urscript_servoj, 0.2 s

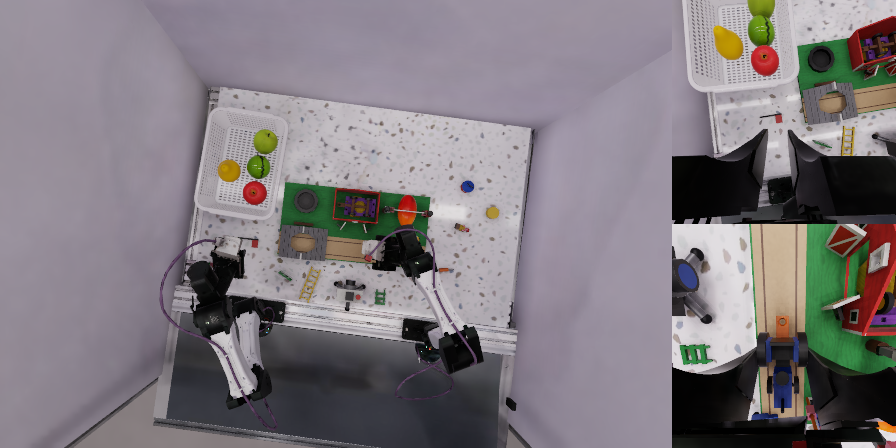R joints 28 90 57 -36 -35 -57, 249 -90 67, -2 63 -78, 100 1 -1, 56. L joints 26 46 61 -60 25 23, 206 337 237, 76 -10 -65, -13 -99 0, 27. Camera 274 52 1429, 4 1 -100, 13 -99 -1
servoj([0.4877, 1.5781, 0.9867, -0.6285, -0.6035, -0.9869]) # right
rq_move(91) # right
servoj([0.4492, 0.8101, 1.0625, -1.0471, 0.4304, 0.3952]) # left
rq_move(175) # left

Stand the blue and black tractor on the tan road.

servoj([0.4869, 1.5775, 0.9905, -0.6408, -0.6097, -0.9866]) # right
rq_move(123) # right
